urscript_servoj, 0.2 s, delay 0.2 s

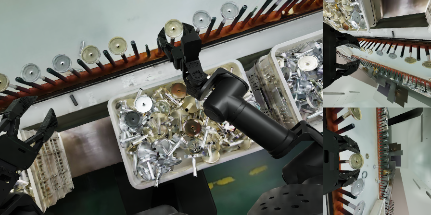R joints 2 -41 26 -110 -45 7 -35, 533 -262 184, 94 -4 -33, -5 -100 -1, 64. L joints 28 22 -7 -163 117 -29 67, 356 147 343, 74 -36 -57, 66 21 72, 46. Camera 200 -118 827, 11 -3 -99, -31 -95 -1
servoj([0.0390, -0.7202, 0.4599, -1.9117, -0.7812, 0.1219, -0.6180]) # right
rq_move(82) # right
servoj([0.4839, 0.3807, -0.1193, -2.8418, 2.0346, -0.4986, 1.1709]) # left
rq_move(132) # left

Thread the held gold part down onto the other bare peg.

servoj([0.0383, -0.7218, 0.4597, -1.9161, -0.7851, 0.1321, -0.6222]) # right
rq_move(35) # right
rq_move(130) # left
